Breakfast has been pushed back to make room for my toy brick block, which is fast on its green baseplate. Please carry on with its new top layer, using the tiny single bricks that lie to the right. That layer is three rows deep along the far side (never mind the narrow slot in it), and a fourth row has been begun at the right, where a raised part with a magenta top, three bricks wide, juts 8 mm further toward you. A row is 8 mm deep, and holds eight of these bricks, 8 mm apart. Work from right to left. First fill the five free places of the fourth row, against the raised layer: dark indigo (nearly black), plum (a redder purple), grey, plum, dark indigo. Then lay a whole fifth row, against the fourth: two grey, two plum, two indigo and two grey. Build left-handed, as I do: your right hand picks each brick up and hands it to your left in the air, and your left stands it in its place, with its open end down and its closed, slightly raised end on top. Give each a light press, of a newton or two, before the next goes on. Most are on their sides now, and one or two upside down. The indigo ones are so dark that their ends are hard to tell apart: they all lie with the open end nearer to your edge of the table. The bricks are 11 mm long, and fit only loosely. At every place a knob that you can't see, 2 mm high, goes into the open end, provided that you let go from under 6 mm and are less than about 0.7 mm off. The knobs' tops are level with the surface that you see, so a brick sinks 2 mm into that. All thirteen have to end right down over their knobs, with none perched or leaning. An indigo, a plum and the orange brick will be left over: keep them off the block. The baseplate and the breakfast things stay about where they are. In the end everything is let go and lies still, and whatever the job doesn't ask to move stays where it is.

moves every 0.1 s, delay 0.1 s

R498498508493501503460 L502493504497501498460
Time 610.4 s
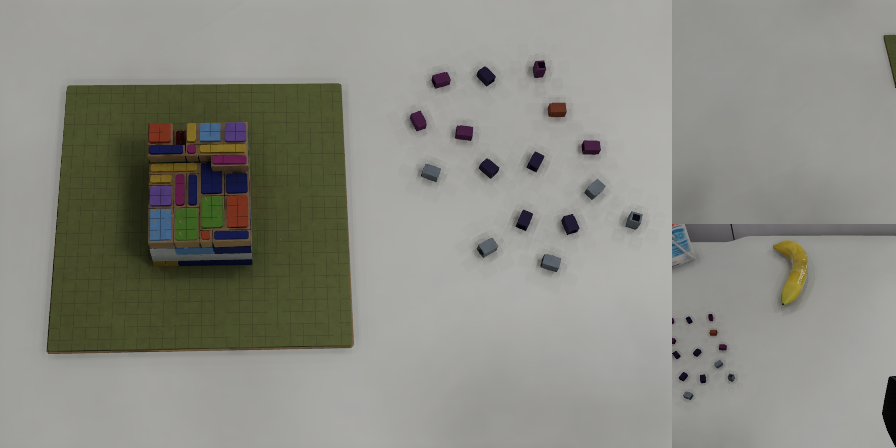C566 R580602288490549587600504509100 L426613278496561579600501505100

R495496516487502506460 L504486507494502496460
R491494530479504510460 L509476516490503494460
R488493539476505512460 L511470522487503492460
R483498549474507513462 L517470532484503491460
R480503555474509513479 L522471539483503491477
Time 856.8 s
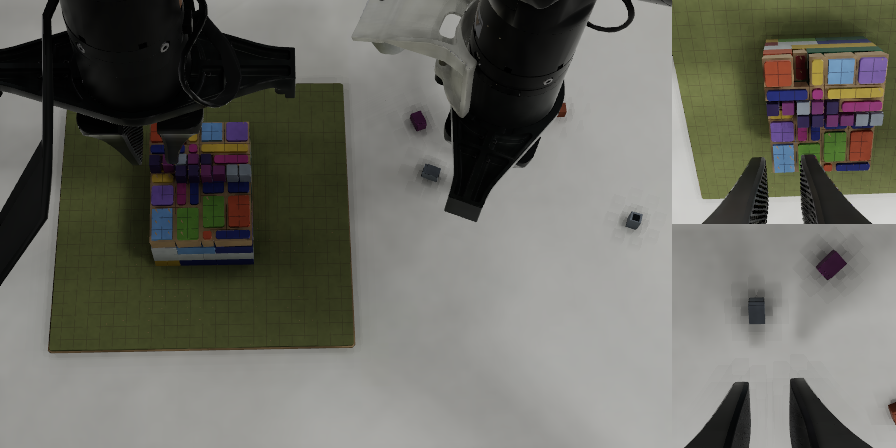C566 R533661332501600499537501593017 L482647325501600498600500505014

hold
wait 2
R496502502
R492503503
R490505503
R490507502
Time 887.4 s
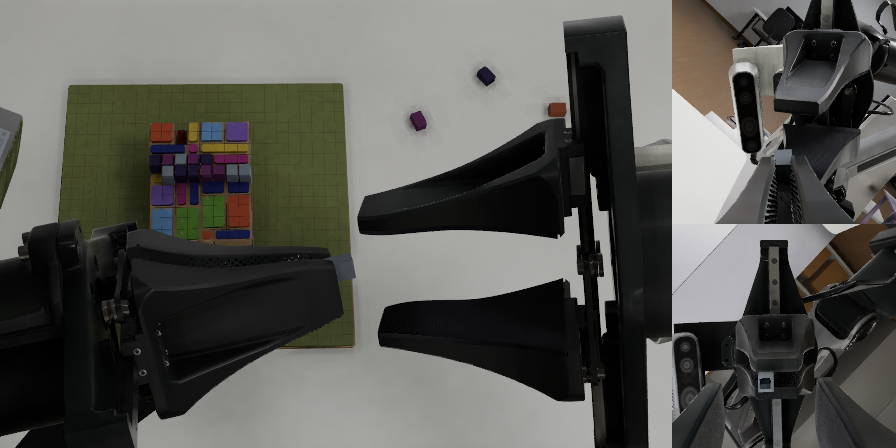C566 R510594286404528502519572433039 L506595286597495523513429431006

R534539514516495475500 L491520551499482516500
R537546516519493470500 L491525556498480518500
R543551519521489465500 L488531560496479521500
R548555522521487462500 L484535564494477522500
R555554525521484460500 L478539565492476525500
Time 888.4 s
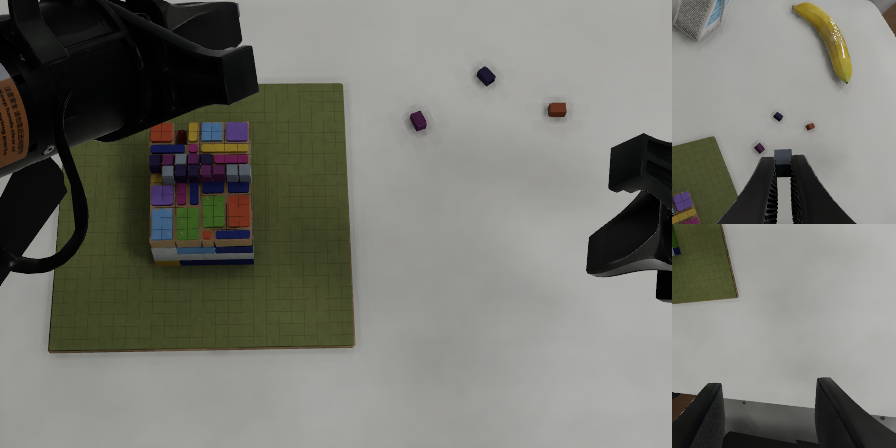C566 R546629302458590510590543490039 L492620330557553563580450469006

R548515534515479470500 L462557514470484531500
R542509533513480473500 L466554501468487529500
R533504529511483478500 L473547486467491525500
R526502526509486482500 L477542479466494523500
R516500519506491489500 L484534473467498519500
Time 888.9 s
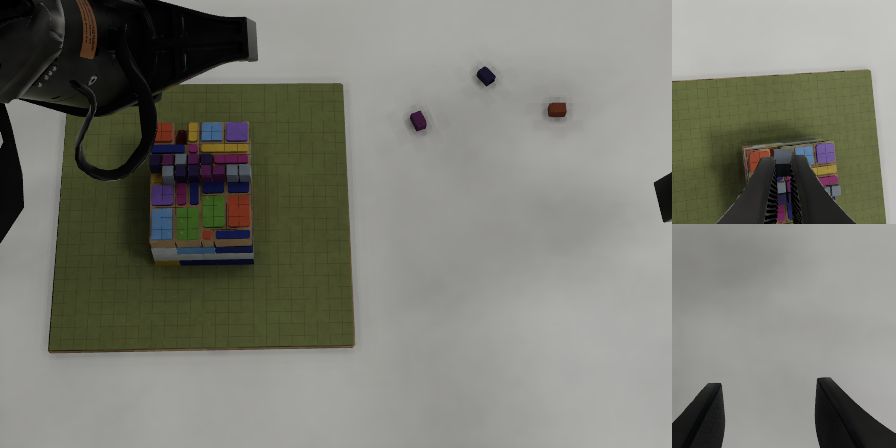C566 R563635312488598519597508521039 L481640334519589540598479500006

R508499513504495495500 L489528470468499516500
R504498509503498498500 L494524472472501513500
R503498508503499499500 L497522475475501511500
R502498508 L497516484483501507500
R502498507 L496510492491500504500
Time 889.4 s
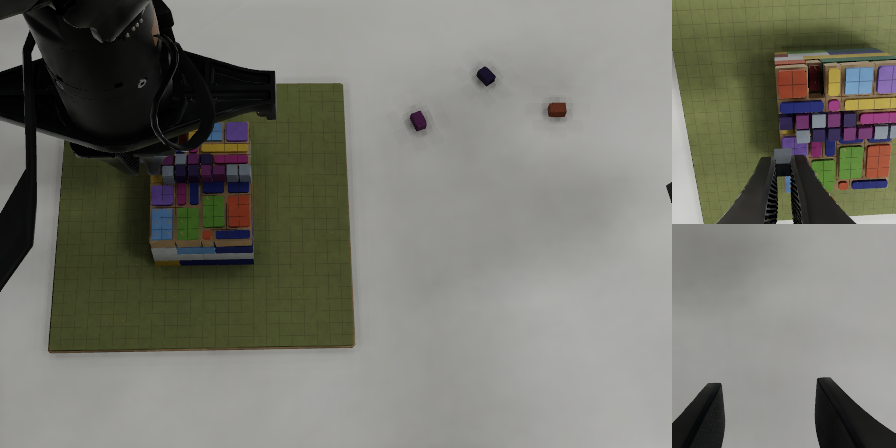C566 R565636315493597521596502527039 L480651325502600504600497504006

R502498506 L496505497496499502500
R502499504 L496503499498499502500
R501499502 L495503500
L495502500
L495501499
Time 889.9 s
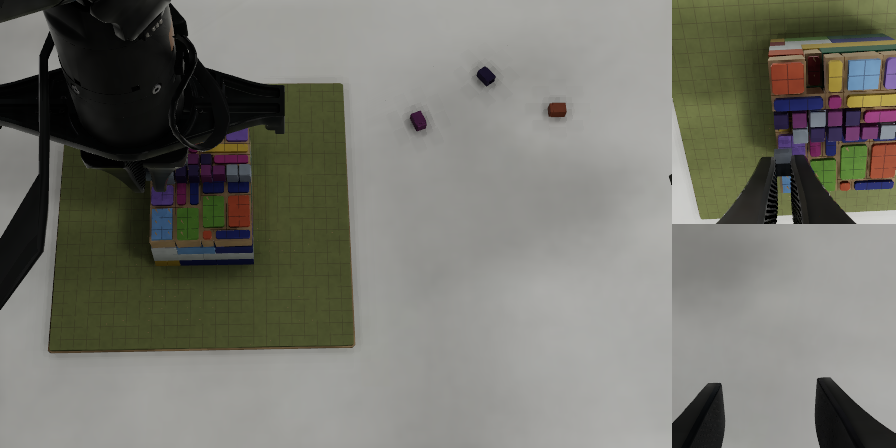C566 R565635316493597523596500527039 L481653324501600499600499503006

L495500499
L495500499
L495500499
L495500499
L496500499
L497500499
L498500500
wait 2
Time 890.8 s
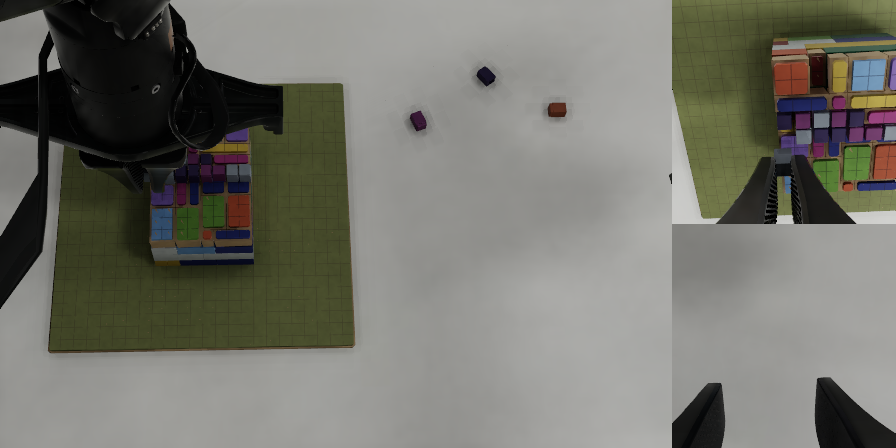C566 R565635316493597523596500527039 L480653324501600498600500503006

hold
hold
L499500501
L497500501
L498500501
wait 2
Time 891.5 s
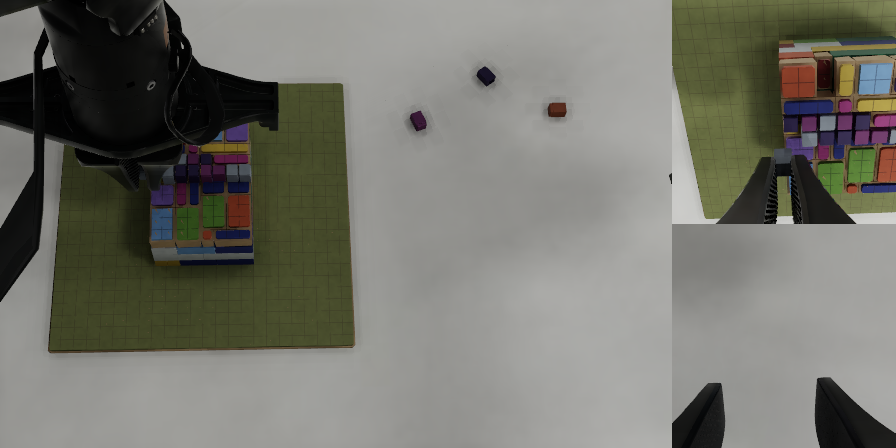C566 R565635316493597523596500527039 L480653324500600498600500504006

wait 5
L501502501
L502504502
L502505503
L503505504
L504504504
L504503504
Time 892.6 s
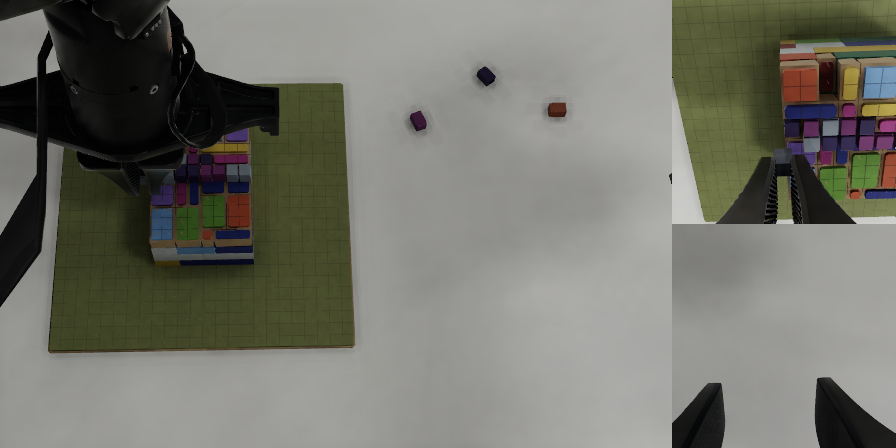C566 R565635316493597523596500527039 L480655324500600497600501504006

L504503504
L503502504
L503501503
L503500503
L503500503
